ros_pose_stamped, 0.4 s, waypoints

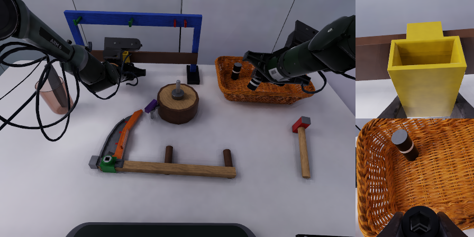R 408 -251 131, 66 9 -75, -20 -94 -29, 25. L 545 152 40, 86 -1 -51, -1 -100 0, 36. Camera -19 -18 439, 65 -3 -76, 0 -100 3
right_pose: {position: {x: 0.4082, y: -0.2507, z: 0.1305}, orientation: {x: -0.923, y: 0.143, z: -0.342, w: 0.102}}
right_gripper: {position: 0.0254}
left_pose: {position: {x: 0.5454, y: 0.1517, z: 0.0405}, orientation: {x: 0.868, y: -0.008, z: 0.497, w: 0.002}}
left_gripper: {position: 0.0357}

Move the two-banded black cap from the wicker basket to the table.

right_pose: {position: {x: 0.3360, y: -0.2568, z: 0.1206}, orientation: {x: -0.900, y: 0.338, z: -0.192, w: 0.197}}
right_gripper: {position: 0.0000}
left_pose: {position: {x: 0.5468, y: 0.1531, z: 0.0430}, orientation: {x: 0.863, y: 0.001, z: 0.505, w: 0.003}}
left_gripper: {position: 0.0000}
